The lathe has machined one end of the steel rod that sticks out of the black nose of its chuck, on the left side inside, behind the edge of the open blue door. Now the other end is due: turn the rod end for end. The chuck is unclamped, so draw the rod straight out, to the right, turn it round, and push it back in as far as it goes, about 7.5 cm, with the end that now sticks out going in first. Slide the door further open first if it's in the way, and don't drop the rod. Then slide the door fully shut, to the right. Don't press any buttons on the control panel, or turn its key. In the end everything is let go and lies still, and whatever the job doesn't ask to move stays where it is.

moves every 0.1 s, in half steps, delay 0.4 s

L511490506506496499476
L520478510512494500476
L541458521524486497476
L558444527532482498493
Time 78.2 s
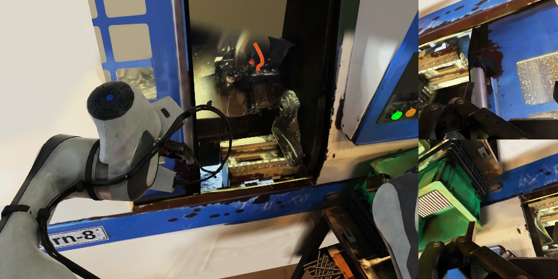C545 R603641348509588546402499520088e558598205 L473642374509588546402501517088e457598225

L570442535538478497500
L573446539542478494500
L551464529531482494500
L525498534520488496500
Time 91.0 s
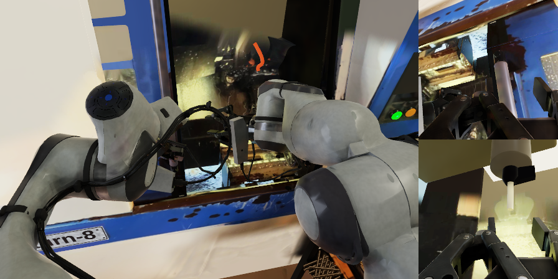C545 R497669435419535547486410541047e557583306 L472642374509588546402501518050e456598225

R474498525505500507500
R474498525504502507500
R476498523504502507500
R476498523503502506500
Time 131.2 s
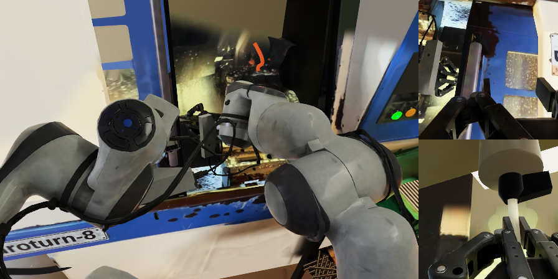C545 R474676448418529549492409540012e550596321 L466631366489581558405508471056e431616222

R477500498
R477500498
R477500498
R477500498
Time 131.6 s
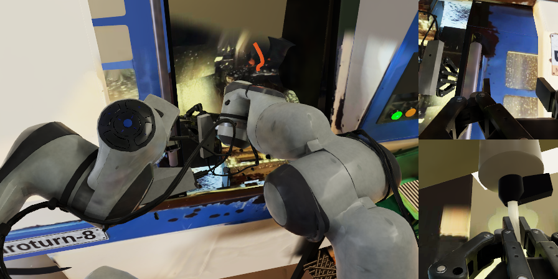C545 R474676448418529549492409540012e550596320 L466631366489581558405508471056e431616222

R477500498
R477500498
R477500498
R477500498
R477500496
R477500496
R487500498500496500540
R496500501500496502540
R514494489500496502540
R540488484500498500528
R571480470500500500516
R592474451
R604466437
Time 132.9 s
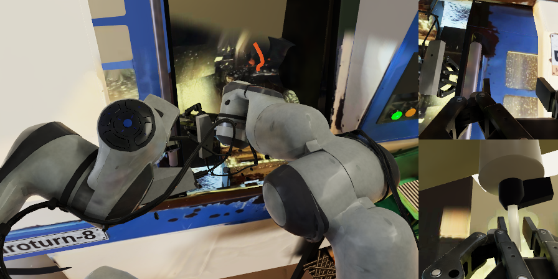C545 R472676448417529549492409540031e549596320 L466631366489581558405508471056e431616222

R602464419501498496500
R596466406501496494500
R589472395500496492500
R570480409498494492500
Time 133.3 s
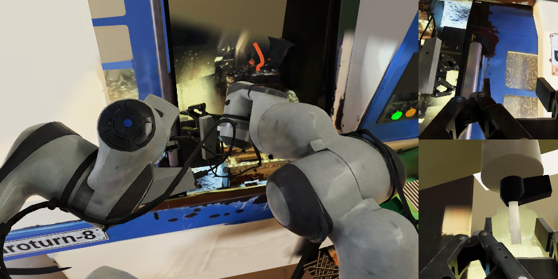C545 R476675446418529549492409540053e551594318 L466631366489581558405508471056e431616222

R569482405498494492500
R571484404498494490500 Le489500506
R578486397500494488500 Le487500507
R570486413498494490500
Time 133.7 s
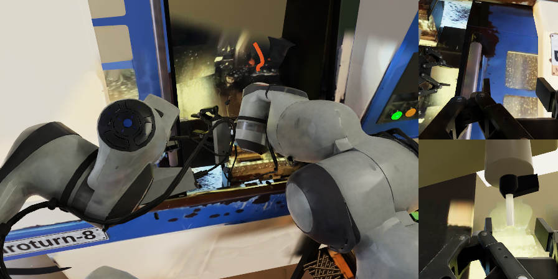C545 R486671437419530550490408539053e556586311 L466631366489581558405508471056e431616222

R574484410500496490500
R578484407500496488500
R584486400499496486500
R573486416500496488500
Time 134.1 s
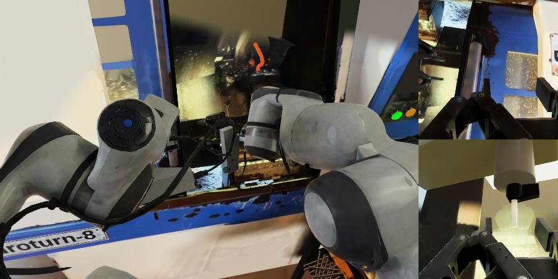C545 R492670427419533549486409539053e560580302 L465631366489581558405508471056e431616222

R577484415499496486500
R581484413499496484500
R590484407498496482500 L496500503
R576486420497498486500 L496502503
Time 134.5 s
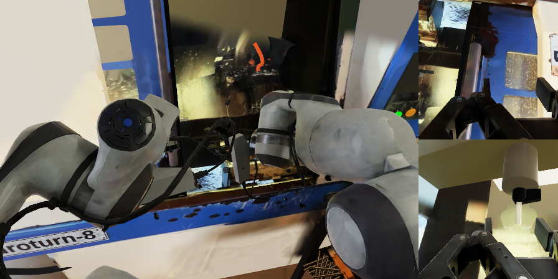C545 R499668417420537548481410538053e564575293 L466631366489581558405508471056e431616222

R580482419497500484500
R583482416497500482500 Le489502506
R591482413496498478500 Le489502504
R577484426495500485500
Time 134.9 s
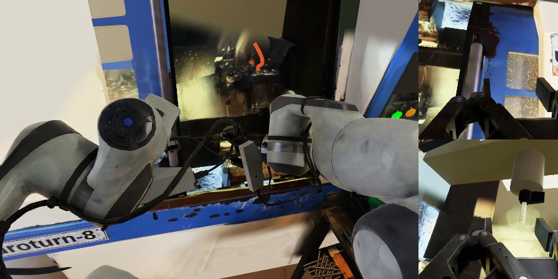C545 R507667408423543547473411536053e567572284 L466631366489581558405508471056e430616223

R583482425495500483500
R588484421496500478500
R596484418495498474500
R580486431496500480500
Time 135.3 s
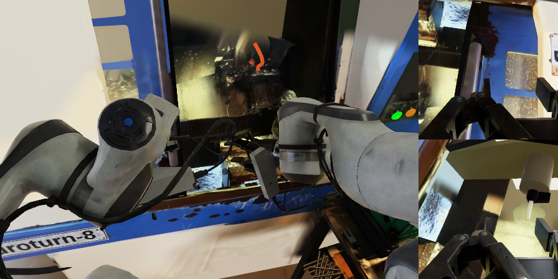C545 R515665400427550546463414534053e571570273 L466632366489581558405508470056e429616223

R582484429496502480500
R587488426497500476500
R595488422497500472500
R579490434498502478500
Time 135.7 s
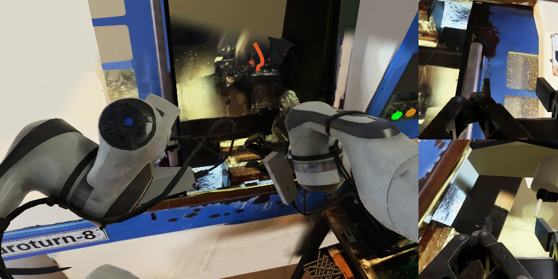C545 R525663393432558545453418533053e575570262 L466632366489581558405508471056e428617224

R578488430498502478500
R581492423497500474500
R588492417494500471500
R571494427496502478500 Le491502506
